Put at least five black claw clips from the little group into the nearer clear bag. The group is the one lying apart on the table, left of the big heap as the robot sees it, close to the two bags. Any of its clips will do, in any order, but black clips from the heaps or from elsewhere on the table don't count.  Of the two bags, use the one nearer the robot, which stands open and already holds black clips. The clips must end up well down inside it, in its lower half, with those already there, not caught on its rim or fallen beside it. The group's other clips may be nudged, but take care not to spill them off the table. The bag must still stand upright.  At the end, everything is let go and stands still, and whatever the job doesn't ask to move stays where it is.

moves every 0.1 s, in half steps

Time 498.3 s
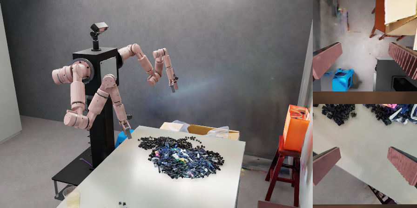C519 R461680612527596491534482408082e407650599 L536679821529595490470499405082e497653858

R507500502502502499500e503500501
R534494505506508494500e512502509
R563490510512514487500e519504519
R587488514520522485500e528506526
R606486514523528481500e538504535
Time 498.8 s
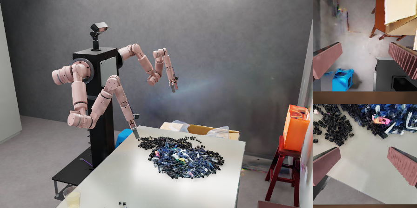C519 R476679614535594497520490403082e411651603 L536679821529595490470499405082e497653858

R623486512525530481500e542504542
R633490511528532482500e549500550
R637496511526534483500e552496558
R636506514521534486500e556492563
R632516520518532490500e557484567
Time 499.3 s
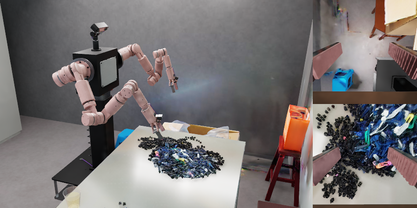C519 R513679616550587504488511401082e424650618 L536679821529595490470499405082e497653858

R626524526514528493500e556478569
R615530538507522495500e554472574
R604532550501516497500e550470576
R594530562497512497500e545464575
R585526572492506496500e538462573
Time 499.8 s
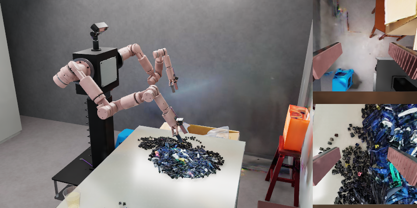C519 R542688627554584496470515406082e437643637 L536679821529595490470499405082e497653858

R572520579489500498500e533460569
R562512580486496496500e526460563
R551504580485492495500e520466557
R540500573487490494500e513470550
R533496563489490493500e510474541
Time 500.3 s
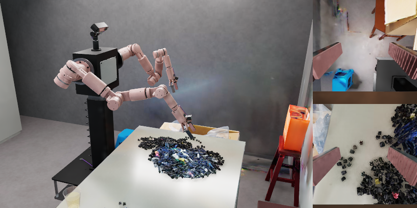C519 R557691647558581489475504403082e443634652 L536679821529595490470499405082e497653858

R524494549492492494500e508478529
R512494530495496498500e506484517
R506496511e505490507
R503496503
R503496501
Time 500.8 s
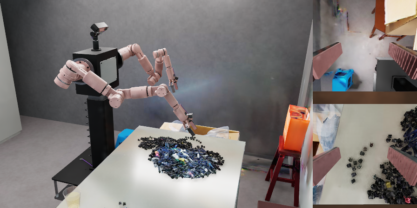C519 R559691652559579488478502403082e444632656 L536679821529595490470499405082e497653858

R503496501
R503496501
R502496499
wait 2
R503502501499500498460
R505504502499500496460
R505506502499498496468
R505506502499498496488
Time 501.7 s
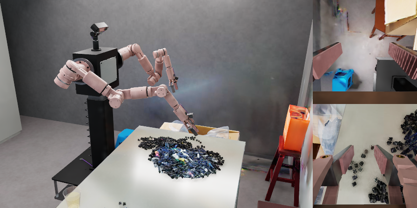C519 R560691652562577487478502402039e444633656 L536679821529595490470499405082e497653858

R504504501
R504504501499500496500
R504502501
R503504501
R503502501499500498500
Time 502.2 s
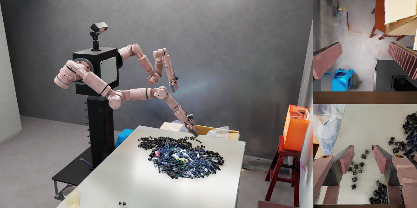C519 R561692653564576487478501402039e443634656 L536679821529595490470499405082e497653858

R501502502
R500504500
R500504500
R500506500
R500504500
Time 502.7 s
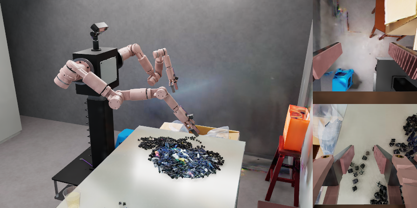C519 R562692653564575487479501402039e443634656 L536679821529595490470499405082e497653858

R500502500
R501502497
R500504500
R500504500
hold
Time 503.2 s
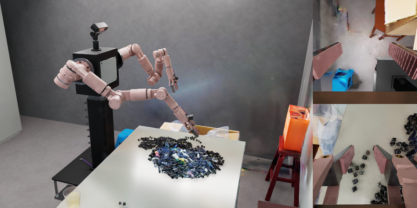C519 R562693653564575487479501402039e443634656 L536679821529595490470499405082e497653858

hold
hold
hold
R499512498500500500485
R497524499500500500485
R496526499500500500491
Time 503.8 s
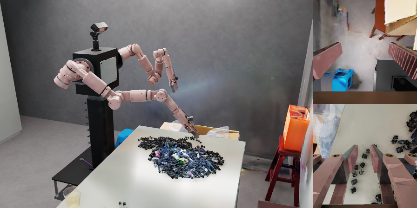C519 R562696653565575487479501402024e442635656 L536679821529595490470499405082e497653858

R498520501
R500520500
R500514500
R500510500
R500504500500500500477
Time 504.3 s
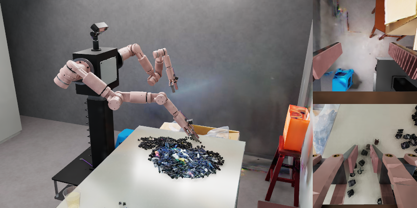C519 R561701653564575487479501402018e442636656 L536679821529595490470499405082e497653858

R500500500500500500477
R500500500500500500489
R500500500500500500490
R500500500500500500490
R500490500
R500476500
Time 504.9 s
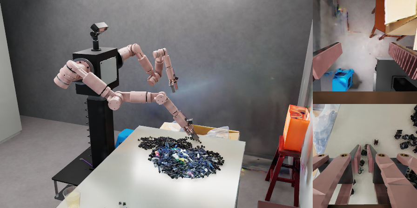C519 R561699653564575487478501402012e442636656 L536679821529595490470499405082e497653858

R500480500
R498482507501498502490
R496480512499496504490
R494478513500494506490
R495476515502494506490
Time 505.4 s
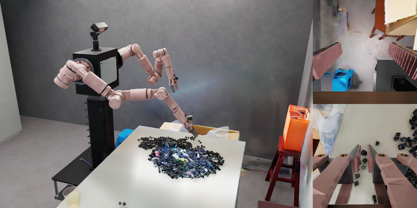C519 R560695655561578489482501402012e443634657 L536679821529595490470499405082e497653858

R496478514501496504490
R496478514499494504490
R496476512500494506490
R496476512502496506490
R495476515502494506490
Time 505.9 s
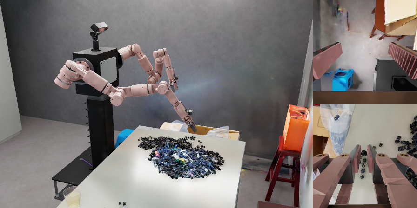C519 R558688659558581493487501401012e445629657 L536679821529595490470499405082e497653858

R496480514499494504490
R500488506
hold
hold
hold
R485504541502496506490e498496513
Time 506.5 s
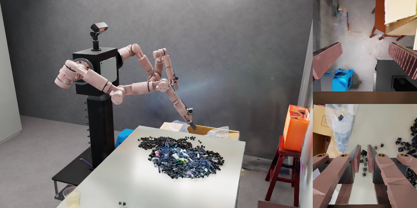C519 R557686662556583494489501401012e446627658 L536679821529595490470499405082e497653858

R448512630505488513490e493492541
R419512685502482518490e487494560
R429508642499484515490e489490548
R472498559499494504490e494498519
R497498510
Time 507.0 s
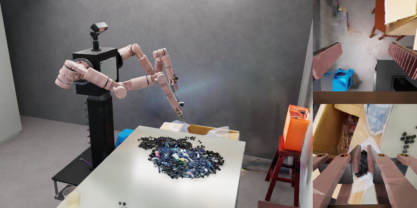C519 R544688692547588501499502400012e444625668 L536679821529595490470499405082e497653858

hold
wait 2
R498512501
R496524499
R496528499
R496528499
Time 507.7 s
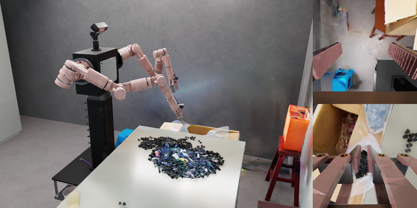C519 R543692692547588501499502400012e443627668 L536679821529595490470499405082e497653858

R496526499
R496522499
R498522501
R500526500
R497522499
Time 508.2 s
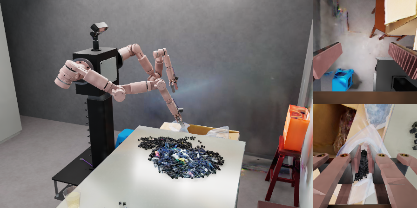C519 R543699692547588501499501400012e442629667 L536679821529595490470499405082e497653858

R498516501
R500516500
R500510500500500500514
R500502500500500500507
hold
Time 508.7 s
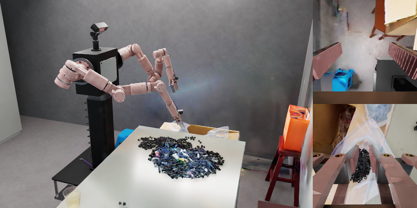C519 R543701692547588500499501400020e442630667 L536679821529595490470499405082e497653858

hold
hold
hold
R500488500
R500476500
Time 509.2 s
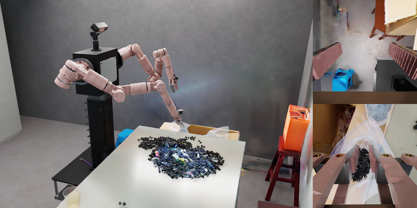C519 R542700692547588500499501400019e442630667 L536679821529595490470499405082e497653858

R500472500
R500472500
R502472499
R502472499
R500472500
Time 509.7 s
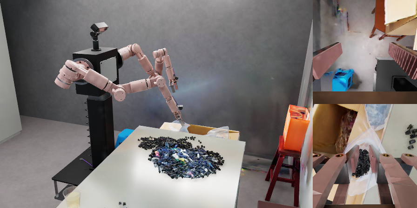C519 R542693692547588501498502400019e443628667 L536679821529595490470499405082e497653858

R500482500
R502484495500502500504
R504480486
R505478483500504500500
R505478483500506500500
